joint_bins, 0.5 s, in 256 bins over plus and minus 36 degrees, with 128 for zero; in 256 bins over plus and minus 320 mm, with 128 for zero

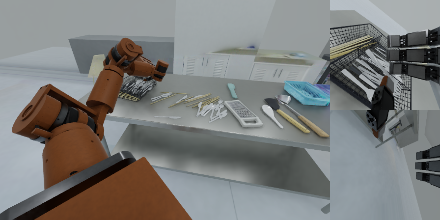R joints 109 -81 -140 -45 -98 95 148, 501 -437 -225, 58 13 -80, -15 99 5, 114, tips -129 -30 147, -227 -163 111, -204 -195 108, -176 -221 95. L joints -34 49 -108 57 -37 -69 100, 549 979 78, -41 7 -91, -49 82 29, 13, tips -133 70 119, -117 89 114, -87 108 113, -63 131 104. Torso joints 385. Base. Head 53 35. Camera 57 44 513, 50 65 -57, 80 -60 0

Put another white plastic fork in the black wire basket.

128 128 128 128 128 128 128 255 128 128 128 128 128 128 128 128 128 128 128 128 135 130 125 123 127 127 126 54 128 126 130 125 131 131 123 134 131 123 134 131 128 128 128 128 128 128
